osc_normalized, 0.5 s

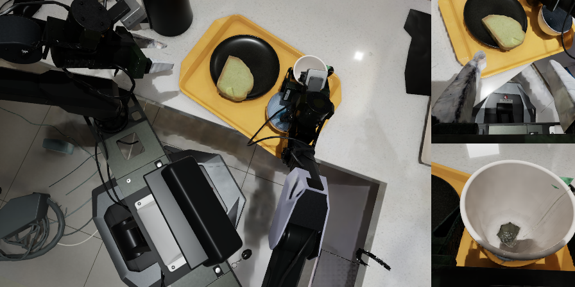R 487 161 74, 66 66 -34, 71 -71 1, 88. L 164 311 246, 78 -11 -62, 7 -96 26, 65. Camera 112 -12 812, 10 18 -98, 87 -49 0

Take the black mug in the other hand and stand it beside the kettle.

[-0.006, -0.001, 0.187, -0.002, 0.001, 0.003, -0.39, 0.063, -0.025, 0.069, -0.002, 0.082, 0.023, 0.29]
